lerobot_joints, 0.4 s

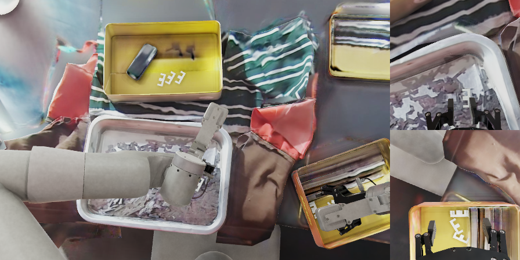R joints 87 86 -111 -126 15 8 65, 214 -215 101, -17 37 -91, 91 41 0, 69. L joints -77 44 108 -125 -133 17 67, 309 91 58, 27 -9 -96, -33 -94 -1, 23. Camera 186 86 1000, 21 2 -98, 8 -100 0
{"right_j1.pos": 86.9, "right_j2.pos": 85.8, "right_j3.pos": -110.8, "right_j4.pos": -126.5, "right_j5.pos": 14.7, "right_j6.pos": 7.9, "right_j7.pos": 64.9, "right_grip.pos": 98, "left_j1.pos": -76.8, "left_j2.pos": 43.7, "left_j3.pos": 107.7, "left_j4.pos": -124.8, "left_j5.pos": -132.6, "left_j6.pos": 17.0, "left_j7.pos": 67.1, "left_grip.pos": 32}

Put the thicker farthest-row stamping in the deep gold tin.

{"right_j1.pos": 86.9, "right_j2.pos": 85.8, "right_j3.pos": -110.8, "right_j4.pos": -126.5, "right_j5.pos": 14.7, "right_j6.pos": 7.9, "right_j7.pos": 64.9, "right_grip.pos": 99, "left_j1.pos": -78.5, "left_j2.pos": 42.7, "left_j3.pos": 110.6, "left_j4.pos": -125.5, "left_j5.pos": -132.8, "left_j6.pos": 14.4, "left_j7.pos": 66.5, "left_grip.pos": 32}
